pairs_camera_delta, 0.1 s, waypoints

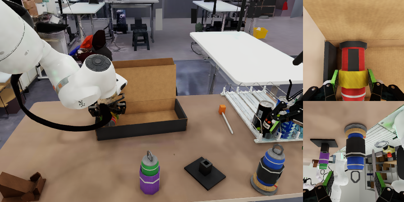R 390 114 618, -62 78 -9, 61 40 -68, 84. L -175 66 892, -8 51 86, 99 -9 14, 58. Camera 564, 0 -86 -52

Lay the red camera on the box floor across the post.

R: position x=+1 y=+0 z=+0 rotation rx=+0.2 ry=-0.2 rz=+0.3 grip=-1 | L: position x=+0 y=+5 z=+3 rotation rx=+0.0 ry=+0.0 rz=+0.1 grip=-1
